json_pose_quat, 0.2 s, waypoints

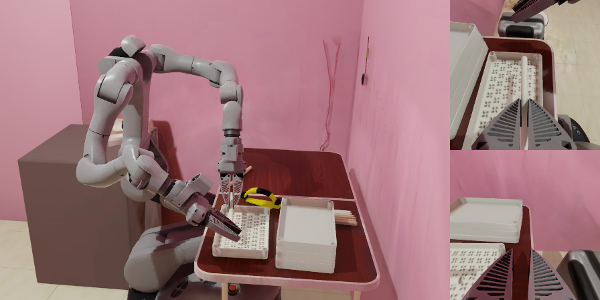R 435 -524 125, 82 1 -58, 0 -100 -1, 31. L 401 -289 100, 3 -47 -88, -100 -6 -1, 12. Camera 530 -1766 849, -10 93 -34, 99 10 0
{"right": {"position": [0.435, -0.524, 0.125], "rotation": [0.004, -0.888, 0.001, -0.459], "gripper": 0.031}, "left": {"position": [0.401, -0.289, 0.100], "rotation": [0.165, 0.707, -0.664, 0.179], "gripper": 0.012}}

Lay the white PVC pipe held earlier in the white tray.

{"right": {"rotation": [0.004, -0.888, 0.000, -0.459], "gripper": 0.032}, "left": {"position": [0.396, -0.304, 0.066], "rotation": [0.172, 0.689, -0.682, 0.177], "gripper": 0.000}}
